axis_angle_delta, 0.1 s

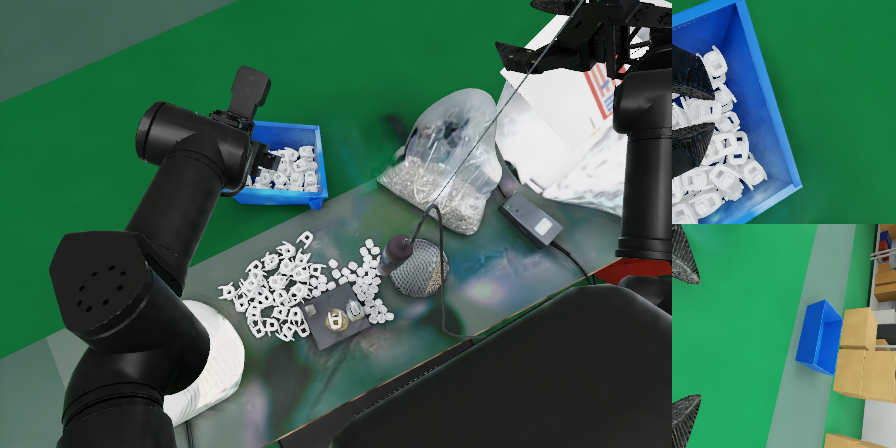R 496 -432 237, 76 32 -56, 39 -92 -1, 95. L 536 11 62, 22 -24 -95, -74 -67 0, 22. Camera 171 38 981, 20 -10 -98, -45 -89 0

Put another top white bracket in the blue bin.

left position: -0.1 -0.1 -0.1; rotation: -0.21 0.95 0.21 0.4; gripper: 1.7
